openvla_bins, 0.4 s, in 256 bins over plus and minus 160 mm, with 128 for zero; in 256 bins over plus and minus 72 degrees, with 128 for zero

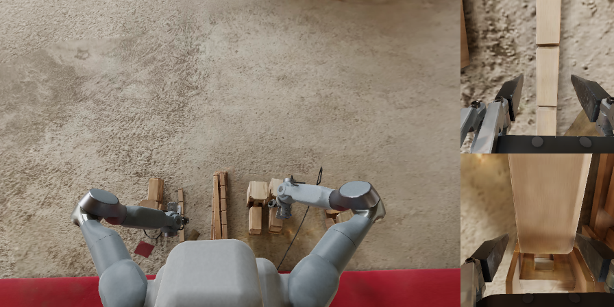R 258 298 1379, 0 43 90, -99 -14 7, 78. L -268 371 1399, -3 25 97, 99 -10 5, 56. Camera 1453, 0 -43 -90

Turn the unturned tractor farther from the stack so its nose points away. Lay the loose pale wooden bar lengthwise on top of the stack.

128 130 132 128 128 128 194 129 129 130 128 128 128 140
